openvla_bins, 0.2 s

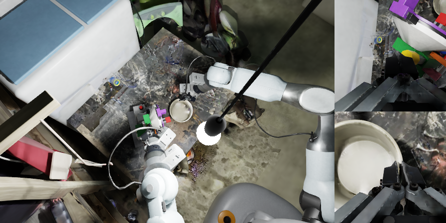R 66 -63 1098, -49 30 82, -6 -95 31, 5. L -68 50 797, -17 -50 85, 61 62 49, 0. Camera 1099, 0 -33 -94

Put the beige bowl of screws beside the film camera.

120 148 124 127 128 124 0 128 128 128 128 128 128 0
